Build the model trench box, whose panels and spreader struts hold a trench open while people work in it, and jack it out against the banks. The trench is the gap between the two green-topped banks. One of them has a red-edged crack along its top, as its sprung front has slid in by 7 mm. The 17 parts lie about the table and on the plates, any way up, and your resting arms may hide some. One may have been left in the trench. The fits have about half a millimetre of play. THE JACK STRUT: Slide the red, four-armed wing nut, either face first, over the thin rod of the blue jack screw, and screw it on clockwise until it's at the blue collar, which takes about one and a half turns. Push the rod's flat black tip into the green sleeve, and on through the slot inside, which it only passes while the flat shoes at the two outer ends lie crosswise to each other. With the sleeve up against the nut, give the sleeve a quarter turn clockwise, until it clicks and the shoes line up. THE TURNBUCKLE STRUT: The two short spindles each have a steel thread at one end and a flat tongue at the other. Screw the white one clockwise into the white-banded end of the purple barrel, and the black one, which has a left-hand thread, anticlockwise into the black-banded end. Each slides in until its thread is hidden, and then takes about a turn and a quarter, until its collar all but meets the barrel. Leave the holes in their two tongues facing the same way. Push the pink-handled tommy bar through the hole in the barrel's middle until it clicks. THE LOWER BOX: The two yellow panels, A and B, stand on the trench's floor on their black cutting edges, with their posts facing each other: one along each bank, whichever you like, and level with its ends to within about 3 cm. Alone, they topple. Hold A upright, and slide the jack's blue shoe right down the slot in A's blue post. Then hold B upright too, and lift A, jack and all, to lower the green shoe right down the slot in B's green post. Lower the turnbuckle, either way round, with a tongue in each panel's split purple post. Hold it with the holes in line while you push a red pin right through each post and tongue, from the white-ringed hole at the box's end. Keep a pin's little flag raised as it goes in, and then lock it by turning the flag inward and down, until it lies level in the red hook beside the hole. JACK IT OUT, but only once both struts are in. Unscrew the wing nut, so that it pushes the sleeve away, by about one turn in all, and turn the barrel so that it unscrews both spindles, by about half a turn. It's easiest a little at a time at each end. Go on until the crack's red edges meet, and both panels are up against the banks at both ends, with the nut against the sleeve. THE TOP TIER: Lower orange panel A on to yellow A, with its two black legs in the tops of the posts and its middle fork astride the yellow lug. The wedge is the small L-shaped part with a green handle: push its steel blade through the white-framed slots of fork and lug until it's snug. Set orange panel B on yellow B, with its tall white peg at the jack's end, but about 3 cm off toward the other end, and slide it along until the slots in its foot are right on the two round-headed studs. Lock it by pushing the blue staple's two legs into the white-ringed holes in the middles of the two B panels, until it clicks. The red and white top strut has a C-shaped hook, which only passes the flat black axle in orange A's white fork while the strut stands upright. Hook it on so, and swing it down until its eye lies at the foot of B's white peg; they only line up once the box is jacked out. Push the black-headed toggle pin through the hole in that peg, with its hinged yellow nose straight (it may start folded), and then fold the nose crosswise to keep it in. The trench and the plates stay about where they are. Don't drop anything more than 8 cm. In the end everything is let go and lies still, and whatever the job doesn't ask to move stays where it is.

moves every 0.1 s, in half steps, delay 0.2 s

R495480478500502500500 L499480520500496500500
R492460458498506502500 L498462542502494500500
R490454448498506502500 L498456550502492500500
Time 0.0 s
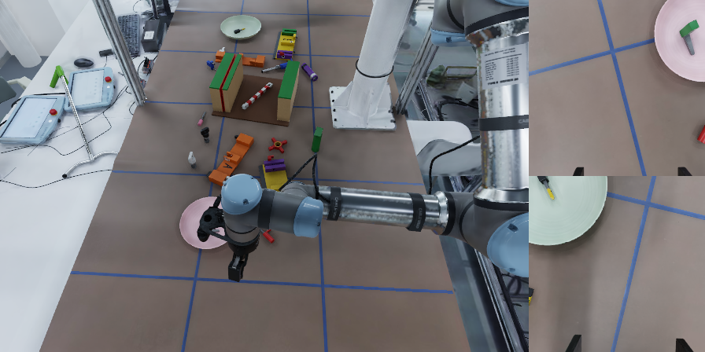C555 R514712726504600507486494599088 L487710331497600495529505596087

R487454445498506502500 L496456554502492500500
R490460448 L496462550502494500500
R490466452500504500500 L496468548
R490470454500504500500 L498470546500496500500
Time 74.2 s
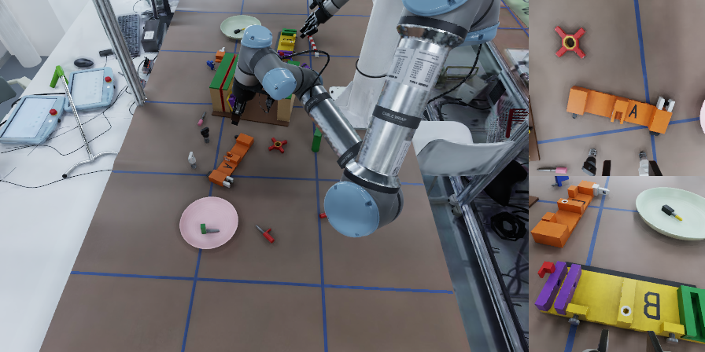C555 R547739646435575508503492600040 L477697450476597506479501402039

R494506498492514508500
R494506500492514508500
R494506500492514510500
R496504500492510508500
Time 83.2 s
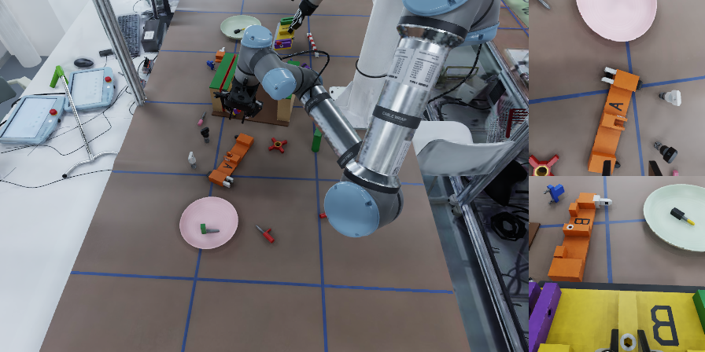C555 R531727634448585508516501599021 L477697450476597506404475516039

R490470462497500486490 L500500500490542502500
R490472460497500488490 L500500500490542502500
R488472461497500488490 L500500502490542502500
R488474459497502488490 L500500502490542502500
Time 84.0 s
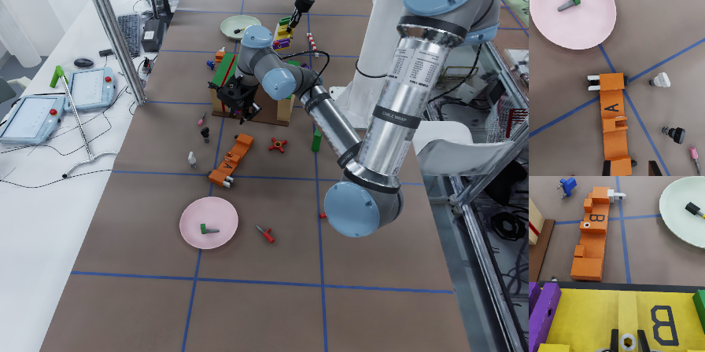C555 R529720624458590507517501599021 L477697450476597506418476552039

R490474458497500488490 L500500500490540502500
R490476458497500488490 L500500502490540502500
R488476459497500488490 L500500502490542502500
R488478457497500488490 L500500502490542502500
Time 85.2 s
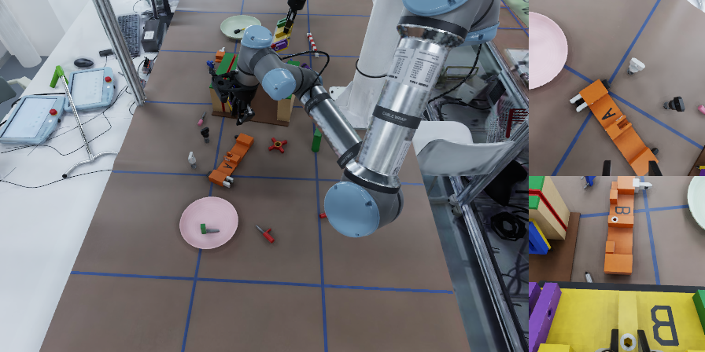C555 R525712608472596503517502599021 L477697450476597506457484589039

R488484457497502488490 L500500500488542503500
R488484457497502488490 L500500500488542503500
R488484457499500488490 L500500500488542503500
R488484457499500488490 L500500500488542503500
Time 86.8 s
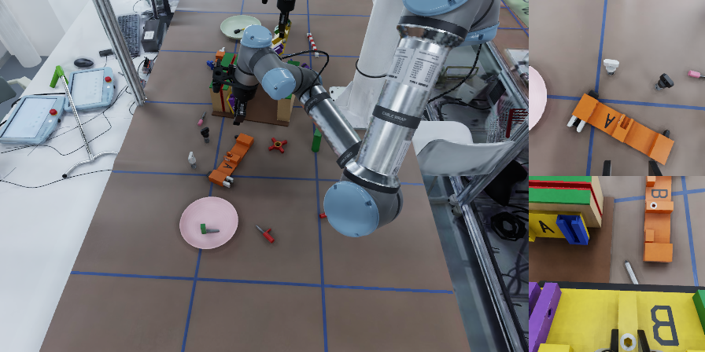C555 R519705587491600500519502598021 L477697450476597505497494600039

R488488455497500488490
R488488455497500488490
R488490455497500488490
R488490455497500488490
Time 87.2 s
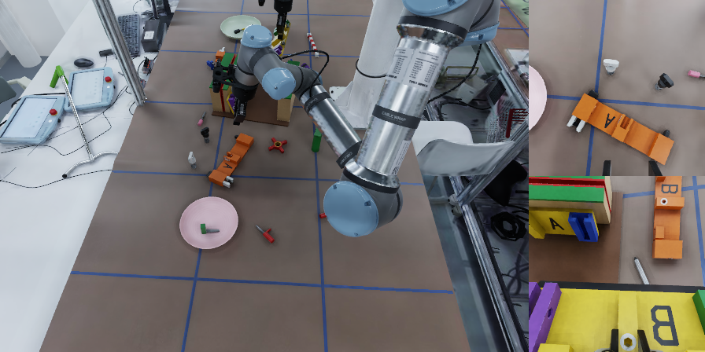C555 R518704581496600499519502598021 L477697450476597505497494600039

R488490457499500488490
R488490457499502488490
R488490455499502488490
R488492455497502486490
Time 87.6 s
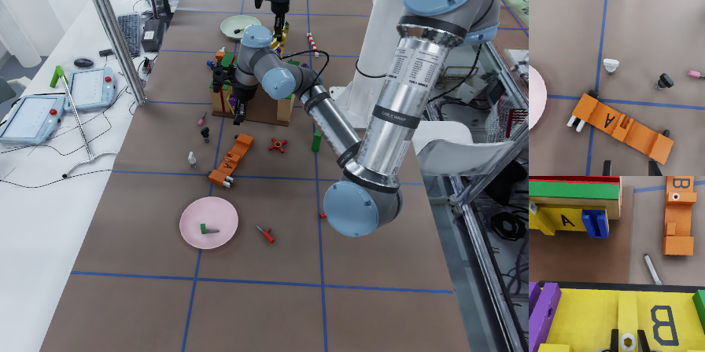C555 R516703576501600498519502598021 L477697450476597505497494600039

R488492455497500486490
R488492455497500486490
R488492455497500486490
R488492453497500486490
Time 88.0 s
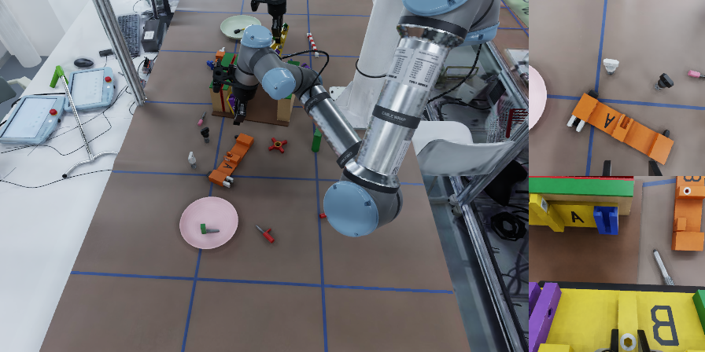C555 R515702570506600497519501598021 L477697450476597505497494600039

R488492455497500488490
R488492455497500486490
R488492455499502486490
R488494455499502486490
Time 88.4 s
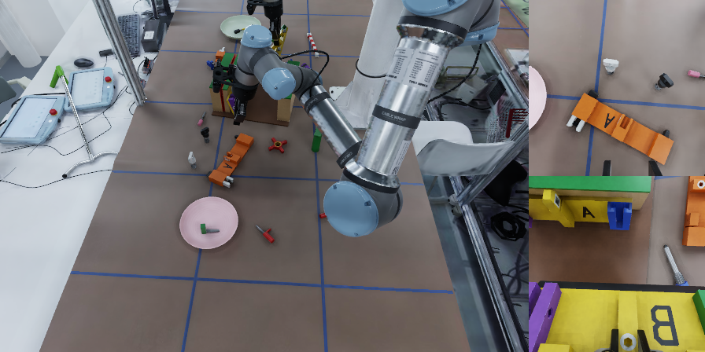C555 R514701565512599496519501598021 L477697450476597505497494600039

R488494453499502486490
R488494453497500486490
R488494453497500484490
R488494453497500484490
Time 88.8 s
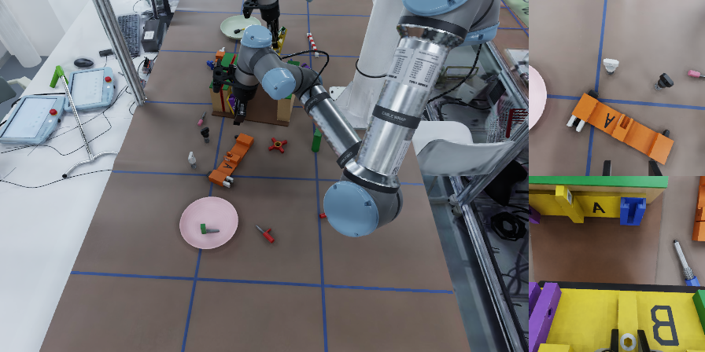C555 R512700559517598496520501598021 L477697450476597505497494600039

R488494455497500484490
R488496455497500484490
R488496455497502484490
R488498453497502482490
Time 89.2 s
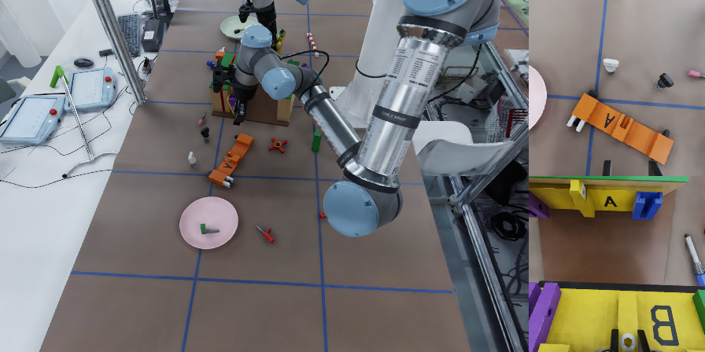C555 R511700554523597495520501598021 L477697450476597505497494600039

R488498453497502482490
R488498453497502480490
R488498453497500480490
R490498454497500480490
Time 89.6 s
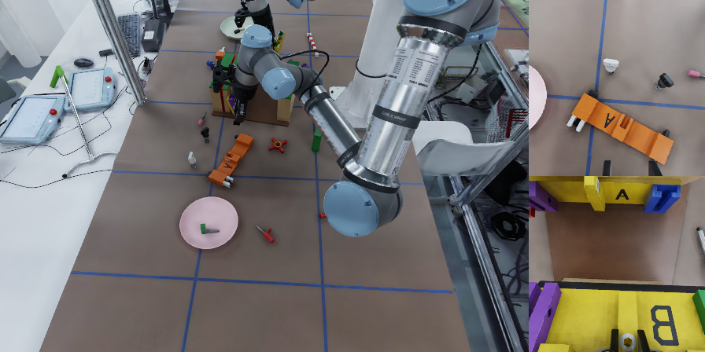C555 R509699548531595493520500598021 L477697450476597505497494600039

R490500454497500478490
R490502454497500478490
R490504452497502476490
R492502462497502480490
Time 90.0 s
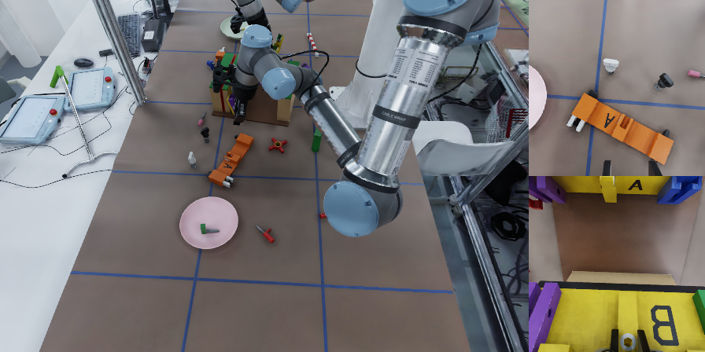C555 R508699542539592492520500598021 L477697450476597505497494600039

R495514472497502486490
R499524484498500490490
R502534492
R504542494
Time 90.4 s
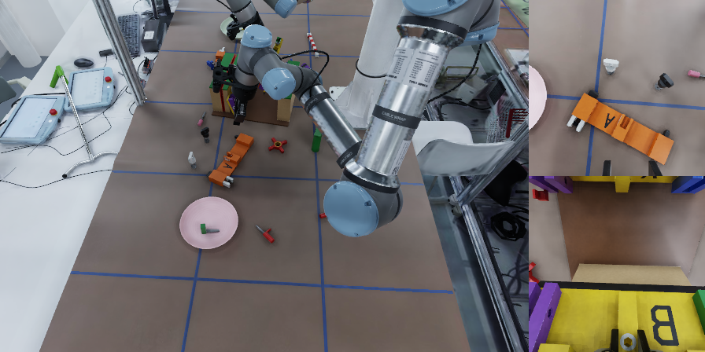C555 R507700538546589491521499598021 L477697450476597505497494600039

R506546496
R506552500
R506552500
R506542502
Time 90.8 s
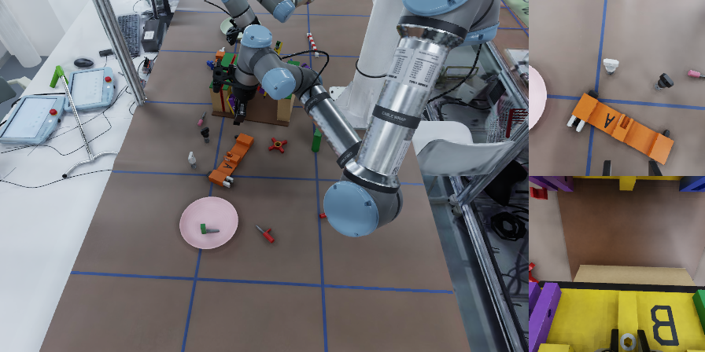C555 R507704536547587490521500598021 L477697450476597505497494600039

R506542502
R506544502
R506548502
R506550502
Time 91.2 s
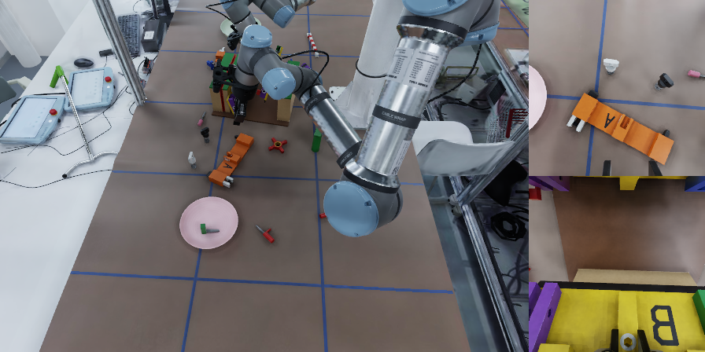C555 R508709536548587490521500598021 L477697450476597505497494600039

R508552502
R508552502
R508550502
R506542502
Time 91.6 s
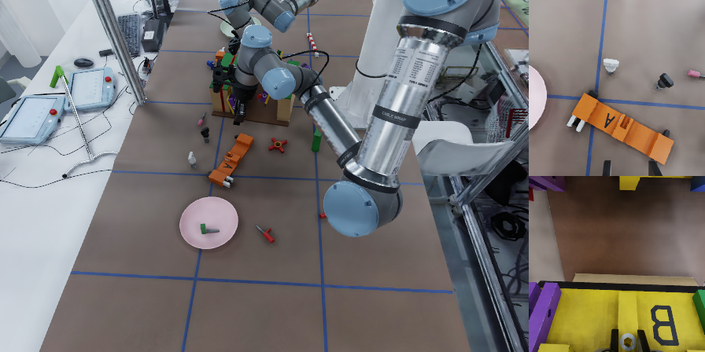C555 R508714536548587490521500598021 L477697450476597505497494600039

R506540502
R504538502
R504536502
R504534502
